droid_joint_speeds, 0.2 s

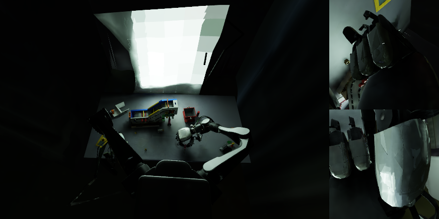R joints -38 -68 71 -94 56 9, 262 -98 28, -65 -4 -76, -5 -99 9, 12, tips 30 90 71, 33 52 75, 27 73 8, 43 70 -3, 56 69 -17. L joints 90 -44 21 102 88 -96, 199 364 56, 10 -15 -98, 81 59 -1, 38, tips 26 -101 81, 27 -36 83, 22 -72 16, 38 -71 6, 54 -70 -5. Camera -198 31 1221, 54 4 -84, 9 -100 2

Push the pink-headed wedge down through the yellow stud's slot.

[-0.01, 0.42, -0.62, 0.35, -0.52, -0.73, 1.00, 0.000, 0.000, 0.000, 0.000, 0.000, 0.000, 0.000, 0.000, 0.000, 0.000, 0.000, 0.000, 0.000, 0.000, 0.000, 0.00, 0.00, 0.00, 0.00, 0.00, 0.00, 0.61, 0.000, 0.000, 0.000, 0.000, 0.000, 0.000, 0.000, 0.000, 0.000, 0.000, 0.000, 0.000, 0.000, 0.000, 0.000]
